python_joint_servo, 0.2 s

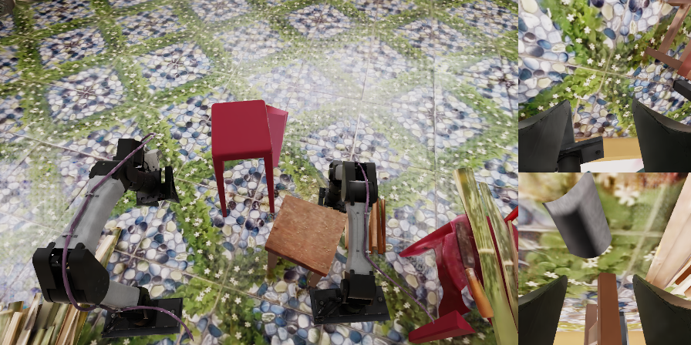R joints -8 159 101 -38 0 8, 387 -359 64, -10 1 -100, -27 -96 1, 73. L joints -5 86 76 -59 14 -8, 298 237 429, 33 -28 -90, -3 -96 28, 70. Camera -153 -43 1234, 56 -2 -83, -5 -100 -2
right.servo_j([-0.136, 2.772, 1.771, -0.667, 0.002, 0.133])
right.gripper.move(0.073)
left.servo_j([-0.089, 1.492, 1.323, -1.033, 0.248, -0.148])
left.gripper.move(0.070)

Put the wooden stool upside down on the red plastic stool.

right.servo_j([-0.235, 2.684, 1.705, -0.768, 0.020, 0.417])
left.servo_j([-0.170, 1.571, 1.124, -0.828, 0.367, -0.388])
